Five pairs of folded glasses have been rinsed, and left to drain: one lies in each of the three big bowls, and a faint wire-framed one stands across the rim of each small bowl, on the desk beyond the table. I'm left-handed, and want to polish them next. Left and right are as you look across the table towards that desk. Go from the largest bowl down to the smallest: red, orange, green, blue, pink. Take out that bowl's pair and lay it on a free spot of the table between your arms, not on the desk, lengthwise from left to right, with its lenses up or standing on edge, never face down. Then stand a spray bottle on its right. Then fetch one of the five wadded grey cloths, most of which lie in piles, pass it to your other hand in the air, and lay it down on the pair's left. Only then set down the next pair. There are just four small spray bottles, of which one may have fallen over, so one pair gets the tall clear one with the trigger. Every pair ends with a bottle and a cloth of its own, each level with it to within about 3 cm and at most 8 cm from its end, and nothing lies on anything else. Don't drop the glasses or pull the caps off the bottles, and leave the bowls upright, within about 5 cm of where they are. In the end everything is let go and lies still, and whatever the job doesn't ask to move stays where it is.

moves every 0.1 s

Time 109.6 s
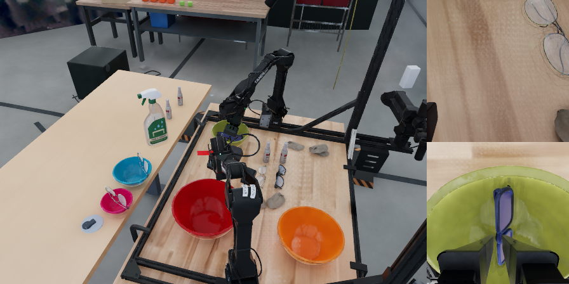C540 R523732546477597509471502404010 L525713464538570561584501446079

hold
R500500500500500500504
hold
L500500502
L499499508501497502500
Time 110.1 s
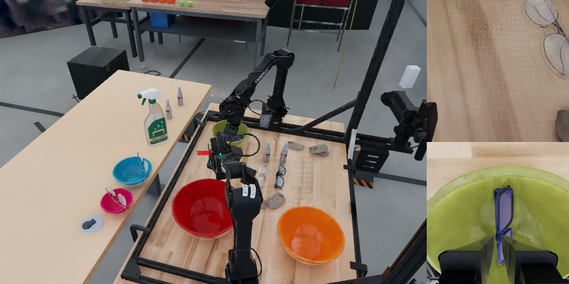C540 R523732546477597509471502404009 L525713465538570561584502446079

L499498518501495503500
L499498527501492505500
L499496535502490506500
L501495541503487506500
L504493546505485506500
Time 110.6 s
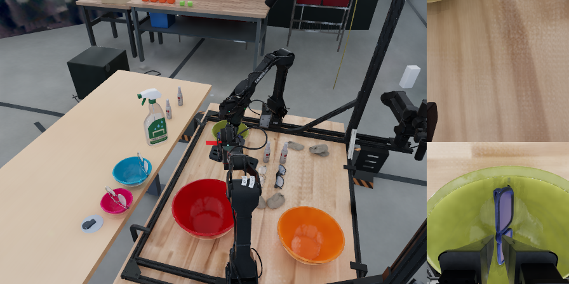C540 R523732546477597509471502404009 L525712481520571568591512461079

L507492549506483506500
L511491551508482505500
L515488550510481504500
L519488547512480502500
L523487543514480501500
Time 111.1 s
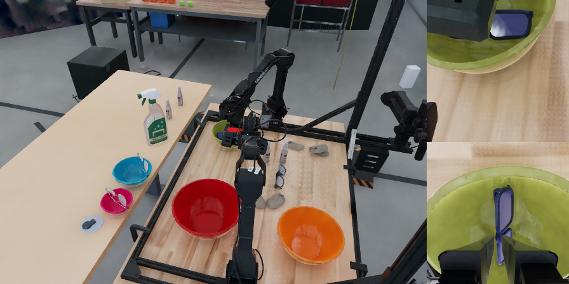C540 R523732546477597509471502404009 L533708506491559580597524494079

L526487538515480499500
L529486532516480498500
L531488524516481496500
L531490517516483495500
L529491512516485495500
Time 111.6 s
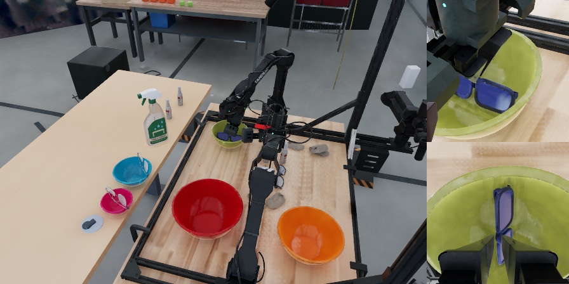C540 R523732546477597509471502404009 L548703519466537587594517530079

L527493507515486495500
L524495503513488495500
L520496500511491495500
L515497499508493496500
L508498499504496497500
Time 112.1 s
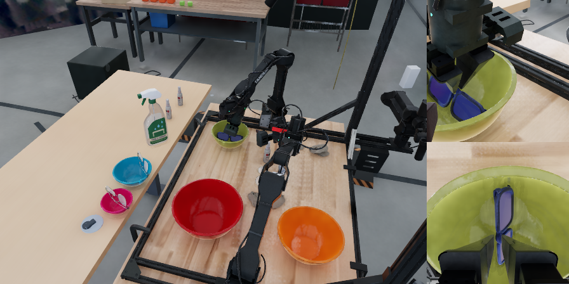C540 R523732546477597509471502404009 L559701521453523585588503547079

L503498499
hold
hold
hold
hold
R500500500500500500540
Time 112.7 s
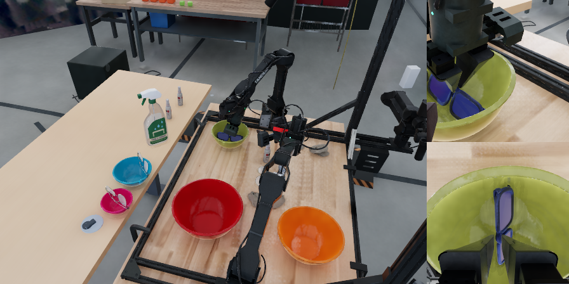C540 R523732546477597509471502404014 L559701520453523585588502548079

R500500500500500500540
R500500500500500500538
R500500500500500500518
R500500500500500500507
hold
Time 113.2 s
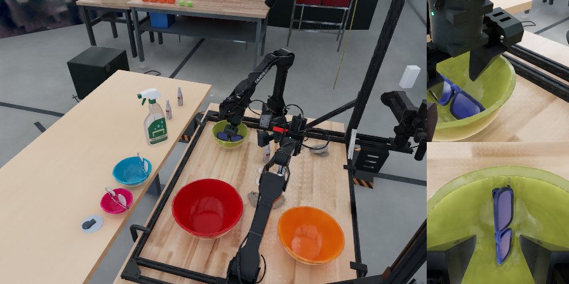C540 R523732546477597509471502404057 L559701520453523585588502548079

hold
hold
R500504500499500497500
R500507500498500494500
R500508499498500493500
R500507499498500493500
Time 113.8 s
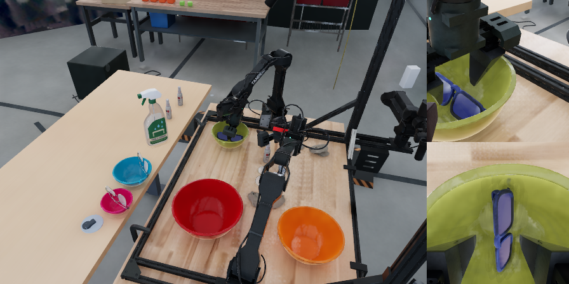C540 R523734546484598507471502404057 L559701520453523585588502548079

R500506500498500494500
R500505500498500494500
R500505499498500495500
R499505499498500496500
R500505500499500496500
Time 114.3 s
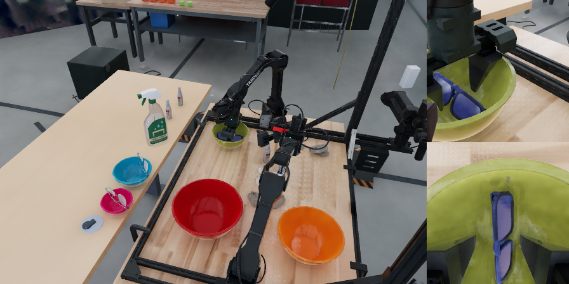C540 R523737546493600503471501404057 L559701520453523585588502548079

R500504500499500496500
R500504500
R500505500
R499505499
R500505500
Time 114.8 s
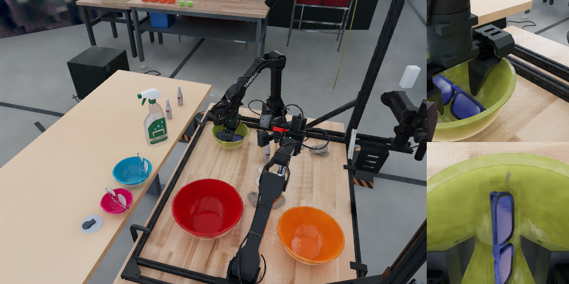C540 R523739546496600503471501404057 L559701520453523585588502548079

R500503500
R500503500
R499504500
R500503500
R500501500500500500492
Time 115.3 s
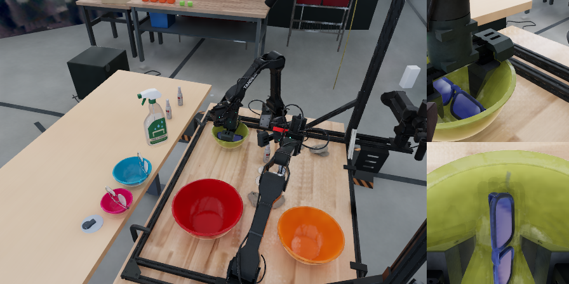C540 R523740545496600503471501404056 L559701520453523585588502548079

R500500500500500500492
R500500501500500500484
R500500501500500500484
R500500500500500500484
R500501500500500500484
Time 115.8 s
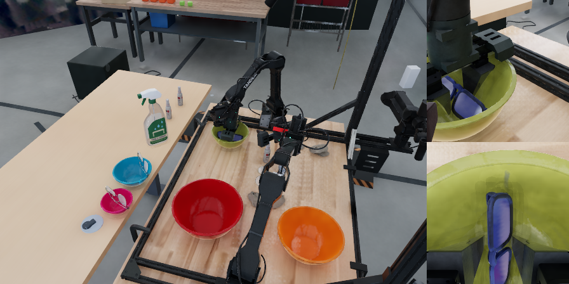C540 R523740545496600503471501404035 L559701520453523585588502548079

R500500500500500500484
R501500500500500499484
R500500500500500500492
R499500500500500500492
R500500500500500500492
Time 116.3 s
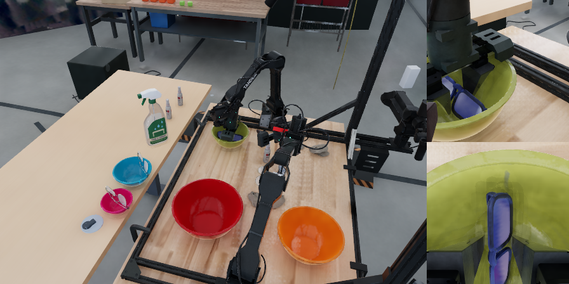C540 R523740545496600503471501404034 L559701520453523585588502548079

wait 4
R500498500
R500496500
R500493500
R500490500
R499487500
R500486500
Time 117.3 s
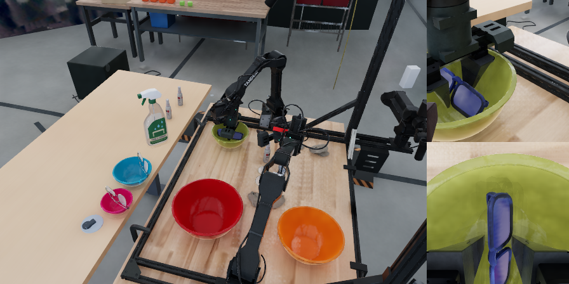C540 R523736546496600503471501404034 L559701520453523585588502548079

R499486500
R499486500
R499485500
R500485500
R500485500
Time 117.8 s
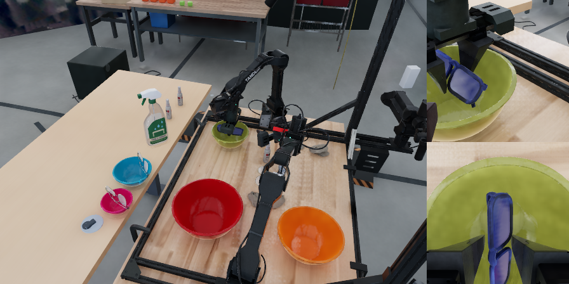C540 R522729546496600503471501404034 L559701520453523585588502548079

R500484500
R500484500
R500490500
R500490500
R500488500
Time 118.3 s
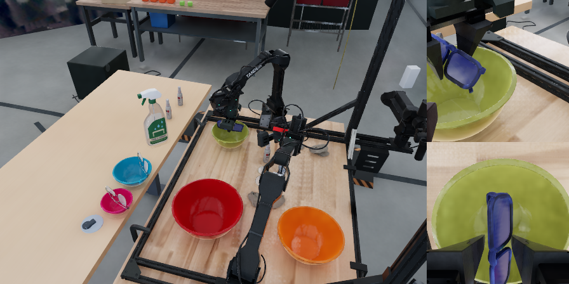C540 R522723545496600503471501404034 L559701520453523585588502548079

R500485500
R500484500
R500485500
R500484500
R499490500
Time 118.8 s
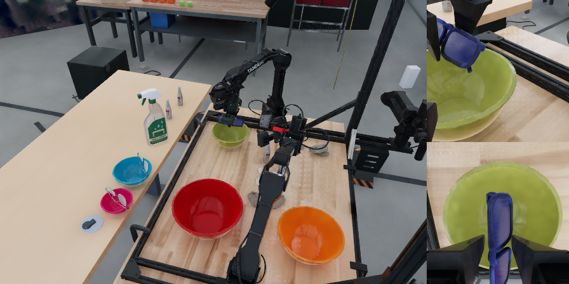C540 R522716546496600503471501404034 L559701520453523585588502548079

R499496500
hold
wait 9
L499500499
L498497496499501500500
L493496493496503500500
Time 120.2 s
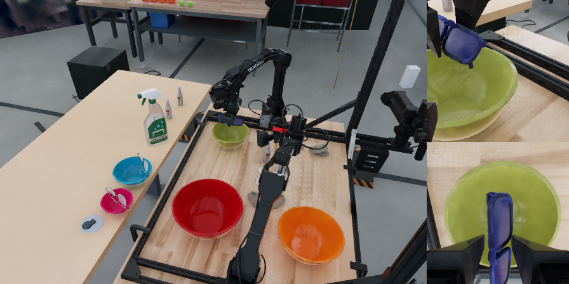C540 R522715546496600503471501404034 L558700519453524585588503547079

L490494488494504499500
L487493482493505499500
L485494475491506499500
L483495468490507498500
L481498462489507497500
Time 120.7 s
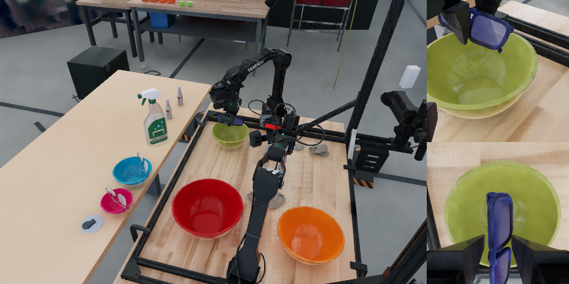C540 R522715546496600503471501404034 L551697508462537585592507538079

L479502456488507496500
L480506451488507496500
L481509447488507495500
L482513445488506495500
L484516445488505495500
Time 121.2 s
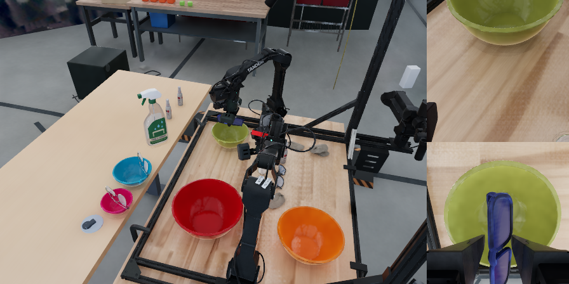C540 R522715546496600503471501404034 L541699482475557578596506526079

L485517448490504495500
L488517453491504495500
L491516460492503496500
L494512469494502497500
L496508482497501498500
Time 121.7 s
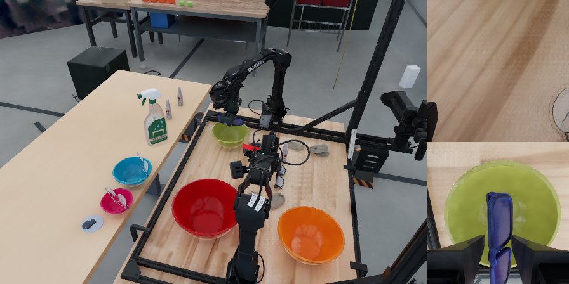C540 R522715546496600503471501404034 L536706462483569571598502521079

L498503493
hold
hold
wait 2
R501500498500498499490
R502500493499493499490
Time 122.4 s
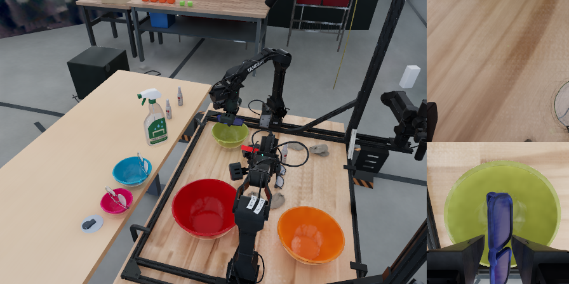C540 R522715545496600502473501404034 L535706461484569571598501521079

R503500487498487498490
R505500480497481496490
R507499474496475495490
R509499470495471495490
R512499467494468495490
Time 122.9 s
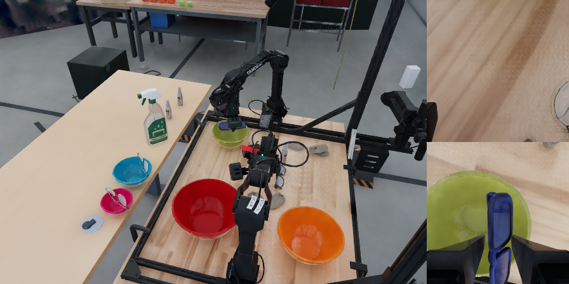C540 R525715534504600495511495401034 L535706461484569571598501521079

R514500465493465494490
R517499463493464494490
R519499463492463495490
R520499464491464495490
R521500466491465495490
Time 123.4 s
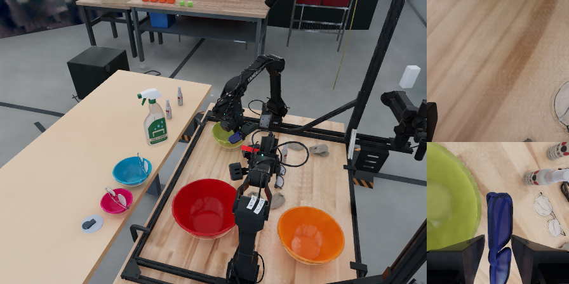C540 R534715517520597488566478428034 L535706461484569571598501521079

R522499469491467495490
R521499473491470496490
R519499477491475496490
R516500481493480497490
R513500486495485497490
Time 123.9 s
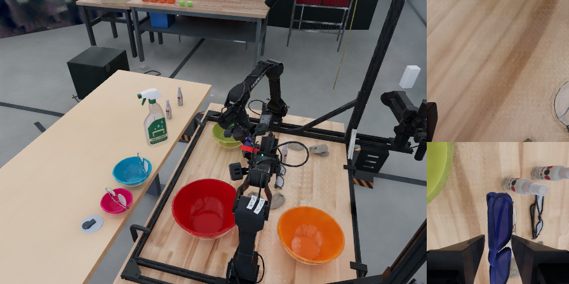C540 R542714505532594486588465467034 L535706461484569571598501521079

R507500492497491499490
R503500497499496500490
hold
hold
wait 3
R500506500
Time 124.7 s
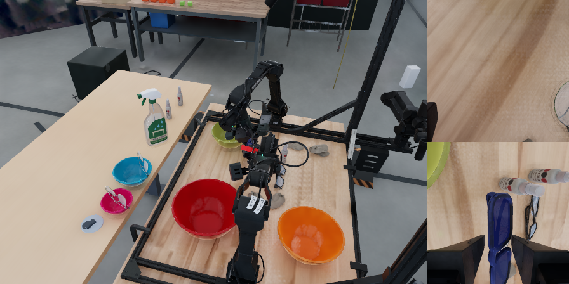C540 R544715504534593486589464473034 L535706461484569571598501521079

R500512500
R500516500
R500515500
R500515500
R500515500
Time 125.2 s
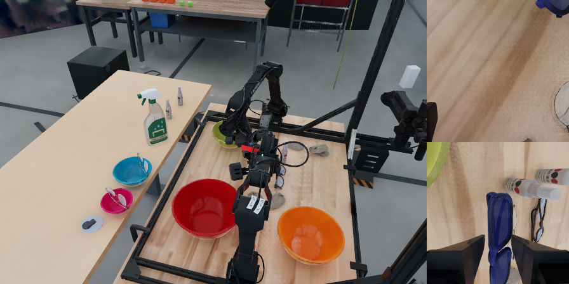C540 R544722504534593486589464473034 L535706461484569571598501521079

R500516500
R500516501
R500515501
R500515500
R500510500
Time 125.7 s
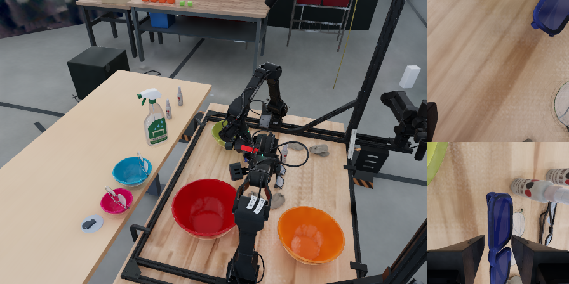C540 R543729504534593486589464473034 L535706461484569571598501521079

R500509500
R500512500
R501516501
R500516500
R500515500
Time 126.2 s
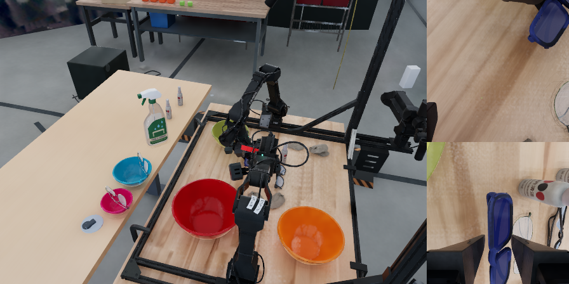C540 R543735504534593486589464473034 L535706461484569571598501521079

R501509501
R501507501
R500507500
R501507501
R500505500
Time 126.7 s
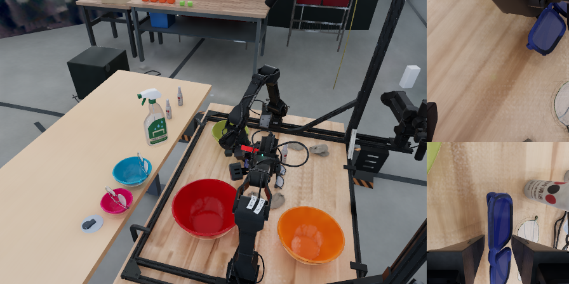C540 R544739504534593486589464473034 L535706461484569571598501521079

R500503501500500499524
R500501500500500500524
R500500500500500500518
hold
hold
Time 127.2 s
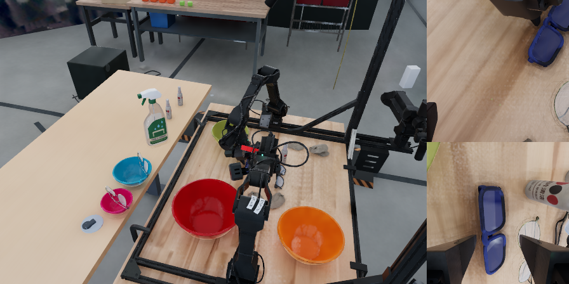C540 R544739504534593486589463473057 L535706461484569571598501521079

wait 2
R500496500
R500493500
R500489500
R500486501
R500485501
R500485500
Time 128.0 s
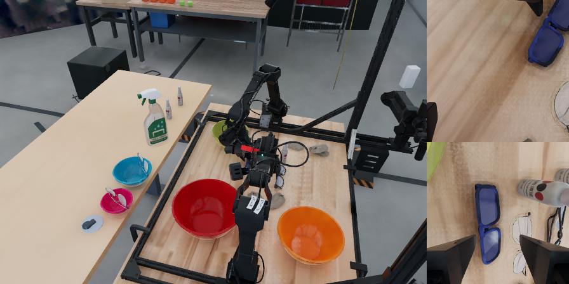C540 R543733504534593486589463472057 L535706461484569571598501521079

R500487500
R499487500500500500509
R500486501500500500509
R500484500500500500505
R500484500
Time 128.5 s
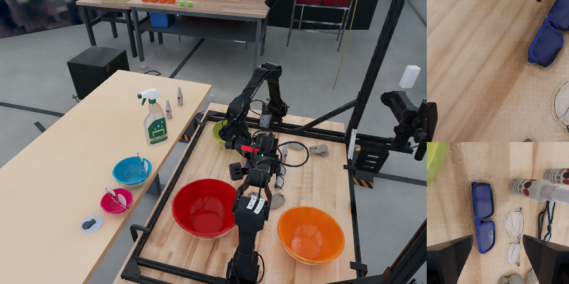C540 R543726504534593486589463472065 L535706461484569571598501521079

R500487500
R500493500
R500498500
hold
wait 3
R492501501500503502500
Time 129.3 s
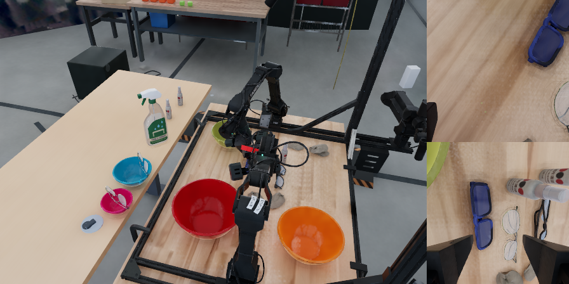C540 R543724504534593486589463472065 L535706461484569571598501521079

R470505504501511507500
R439508510502522514500
R410508521502534521500
R389505537503544526500
R378498556502552529500
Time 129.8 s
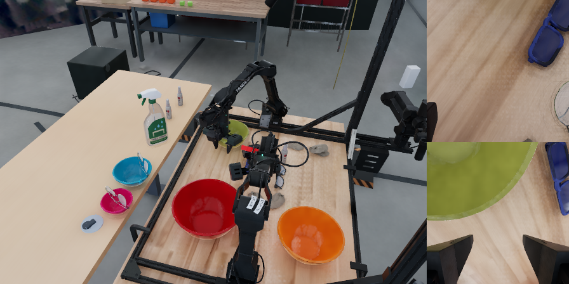C540 R506727515494598483569491428065 L535706461484569571598501521079

R376490577501557531500
R383482596500559531500
R400474608499558531500
R422471611499554529500
R445471602499546526500
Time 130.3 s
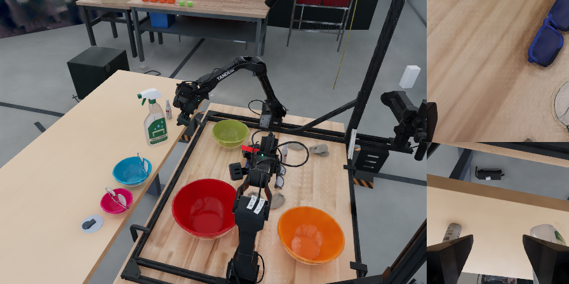C540 R457719563443580518478507403065 L535706461484569571598501521079

R466475582499535521500
R483485551499521513500
R494494520500508505500
R499500503
hold
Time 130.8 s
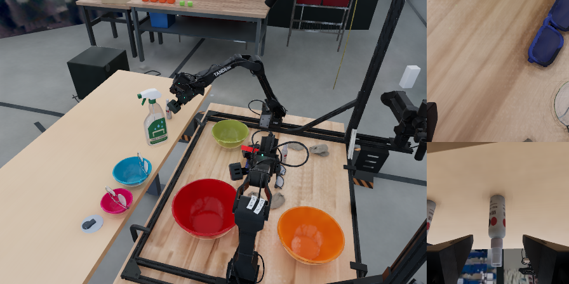C540 R450714581438571534454502411065 L535706461484569571598501521079

hold
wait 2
R496504502
R492508504
R490511505
R490510504
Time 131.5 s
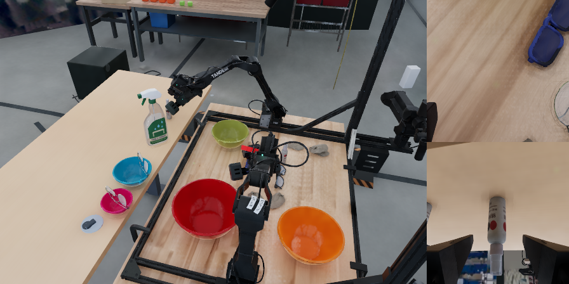C540 R447717582438571534453502412065 L535706461484569571598501521079

R491510504
R491509504
R493507504
R494506503
R494506503
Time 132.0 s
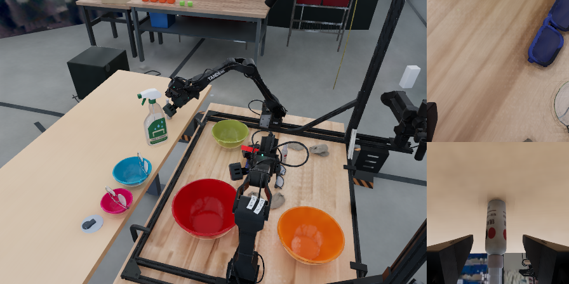C540 R443721584438571534454502411065 L535706461484569571598501521079

R496504502
R497503501
R497503502
R498502502500500500494
R499500500500500500494
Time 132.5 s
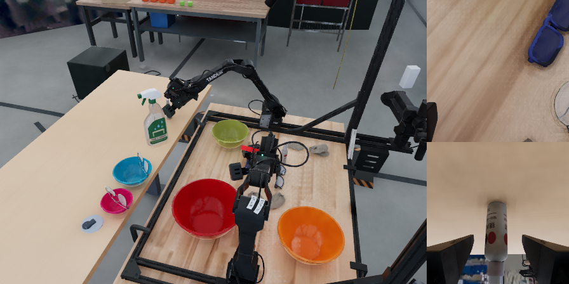C540 R442722585438571534453502411062 L535706461484569571598501521079

R499500499499500501488
R500501499499500500488
R501501500500500500488
R500499500500500500488
R500500500500500500488
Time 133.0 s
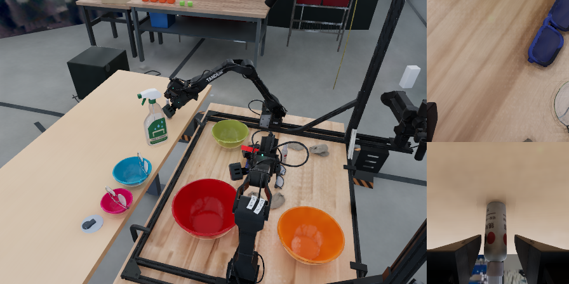C540 R442723584438571534454502411041 L535706461484569571598501521079

R500499500500500500488
R500500500500500500488
R500500500500500500488
R500500500500500500488
R500500500500500500488
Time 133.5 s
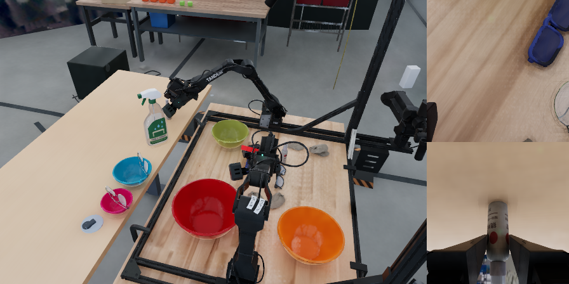C540 R442722584438571534454502411028 L535706461484569571598501521079

R500500500500500500494
R500500500500500500494
R500497500500500500494
R500494500500500500504
R500489500
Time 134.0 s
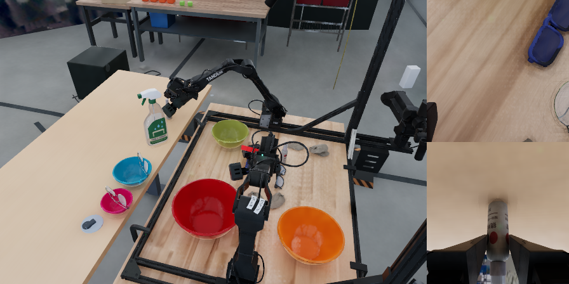C540 R442721584438571534454502411028 L535706461484569571598501521079

R500486500
R500484500
R500484500
R500490500
R500496500
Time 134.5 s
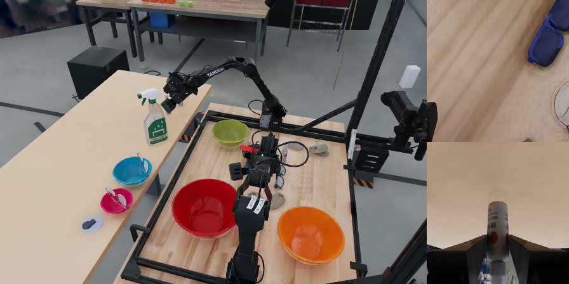C540 R442715584438571534454502411028 L535706461484569571598501521079

hold
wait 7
R502498495
R507495482500497500500
R516491463500494500500
R527488446500491499500
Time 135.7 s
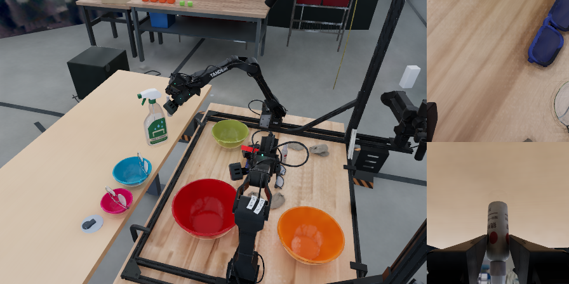C540 R446712574436571530459502409028 L535706461484569571598501521079

R539485434499489499500
R551485426499486499500
R563485424500484499500
R575487427500483499500
R585489435500483499500
